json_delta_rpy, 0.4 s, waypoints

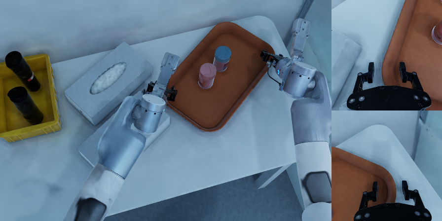R 633 -447 40, 70 -18 -69, -41 -90 -17, 46. L 606 -80 38, 62 -30 -73, -52 -85 -10, 45. Camera 97 38 1049, 39 -9 -92, -24 -97 0

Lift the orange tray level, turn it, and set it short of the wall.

{"right": {"position": {"x": 0.7, "y": 0.5, "z": -14.8}, "rotation": {"roll": -0.1, "pitch": -0.2, "yaw": 0.4}, "grip": 0.00}, "left": {"position": {"x": 0.6, "y": -0.2, "z": -13.3}, "rotation": {"roll": 0.0, "pitch": -0.1, "yaw": 0.0}, "grip": 0.01}}
